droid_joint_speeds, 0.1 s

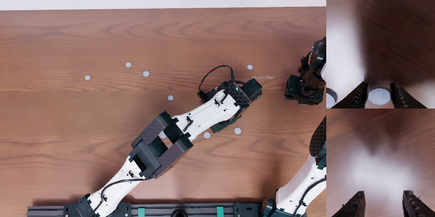R joints -18 117 86 -60 0 0, 358 -370 55, -2 0 -100, -31 -95 0, 38. L joints -54 141 116 -63 -2 -84, 293 -125 13, 4 2 -100, 52 -86 0, 17. Camera 30 25 906, 33 4 -94, 0 -100 -4

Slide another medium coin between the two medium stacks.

[0.00, 0.00, 0.00, 0.00, 0.00, 0.00, 0.60, -0.05, -0.02, -0.04, 0.01, 0.02, -0.01, 0.81]
